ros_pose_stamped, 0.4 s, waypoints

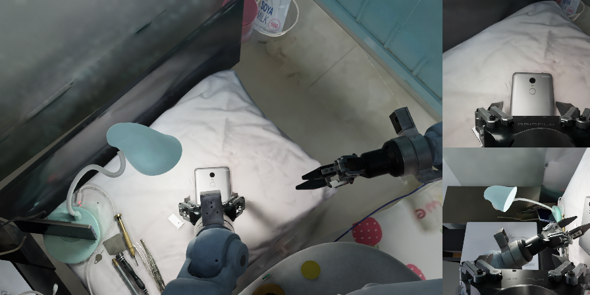R 267 -186 190, 41 91 0, 0 0 -100, 96. L 378 -60 20, 43 -28 -86, -55 -84 0, 88. Camera 183 70 1352, 19 -15 -97, -63 -78 0
right_pose: {position: {x: 0.2666, y: -0.1864, z: 0.1899}, orientation: {x: -0.690, y: 0.149, z: -0.150, w: 0.692}}
right_gripper: {position: 0.0956}
left_pose: {position: {x: 0.3783, y: -0.0600, z: 0.0197}, orientation: {x: 0.924, y: -0.277, z: 0.253, w: 0.074}}
left_gripper: {position: 0.0877}

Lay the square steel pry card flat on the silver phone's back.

right_pose: {position: {x: 0.2666, y: -0.1863, z: 0.1899}, orientation: {x: -0.690, y: 0.148, z: -0.150, w: 0.693}}
right_gripper: {position: 0.0950}
left_pose: {position: {x: 0.3805, y: -0.0102, z: 0.0494}, orientation: {x: 0.935, y: -0.206, z: 0.284, w: 0.056}}
left_gripper: {position: 0.0878}
